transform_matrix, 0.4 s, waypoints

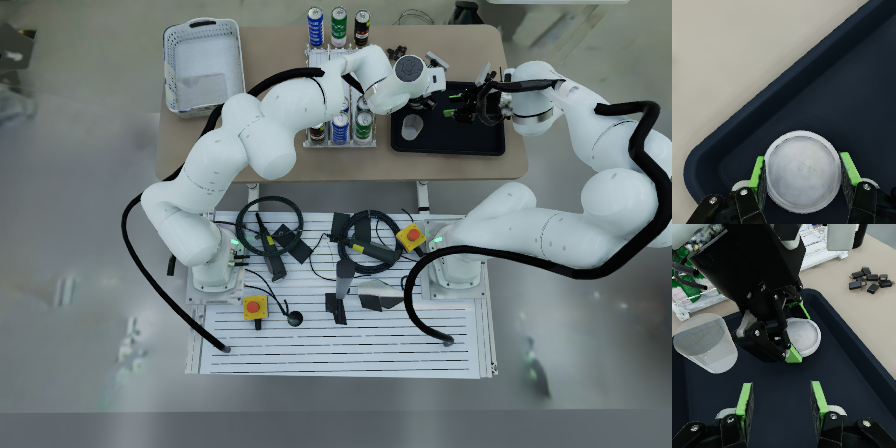R 414 -372 80, 28 74 -61, 90 -43 -10, 51. L 478 -285 20, 31 -28 -91, -65 -76 0, 67. Camera -242 6 1151, 24 0 -97, -1 -100 0
right matrix: 0.335 0.899 0.283 0.414 0.521 -0.427 0.739 -0.372 0.785 -0.100 -0.612 0.080; gripper: 0.051
left matrix: 0.690 -0.652 0.315 0.478 -0.591 -0.758 -0.276 -0.285 0.418 0.005 -0.908 0.020; gripper: 0.067

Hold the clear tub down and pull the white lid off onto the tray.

right matrix: 0.524 0.739 0.424 0.437 0.484 -0.668 0.565 -0.401 0.700 -0.091 -0.708 0.091; gripper: 0.029
left matrix: 0.688 -0.651 0.322 0.479 -0.589 -0.759 -0.276 -0.287 0.424 0.000 -0.906 0.014; gripper: 0.026
